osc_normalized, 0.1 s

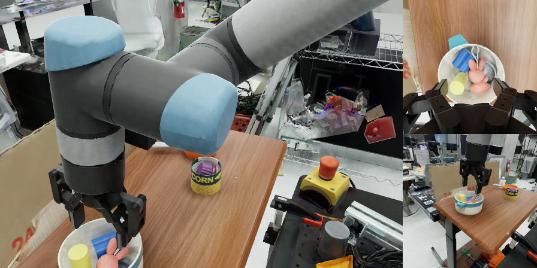R 552 180 102, 13 1 -99, -99 -9 -13, 69. Camera 259 419 490, 39 -75 -54, -89 -46 0

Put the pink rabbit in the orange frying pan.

[0.002, -0.030, -0.028, 0.000, 0.000, 0.000, 0.34]
